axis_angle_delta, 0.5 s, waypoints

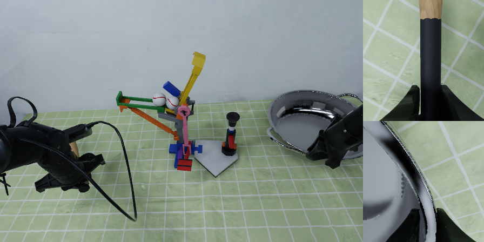R 354 -290 69, 19 28 -94, -88 47 -4, 10. L 306 293 65, 24 13 -96, 48 -88 0, 15. Camera 13 14 547, 71 4 -70, 0 -100 -7

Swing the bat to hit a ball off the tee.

right position: -4.4 3.4 -0.1; rotation: 0.07 0.16 0.98 6.5; gripper: 0.0
left position: -6.5 -3.9 5.2; rotation: 0.00 0.04 -1.00 19.0; gripper: 0.0
